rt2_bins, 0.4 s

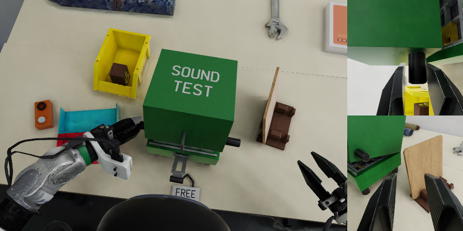R 232 -247 174, 81 56 -16, 57 -82 -1, 26. L 285 96 142, 65 -71 -25, -33 2 -94, 18. Camera 81 -3 683, 40 4 -92, 11 -99 0

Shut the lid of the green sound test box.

0 128 128 128 128 128 128 171 124 129 116 128 128 128 218
